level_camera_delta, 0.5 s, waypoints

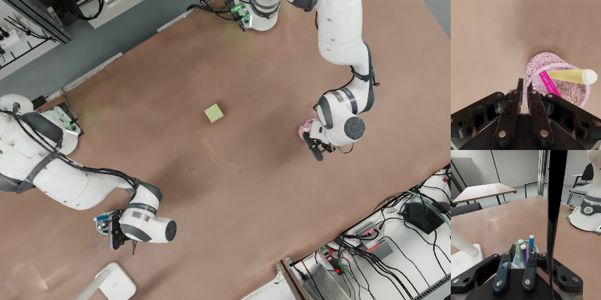R -470 1240 -247, -82 56 -6, -6 3 100, 32. L 386 1287 104, -1 100 0, -54 0 84, 5. Camera 1382, 0 100 4, 100 0 0

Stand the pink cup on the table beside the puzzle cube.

R498473462510477463494 L341457499501475499495
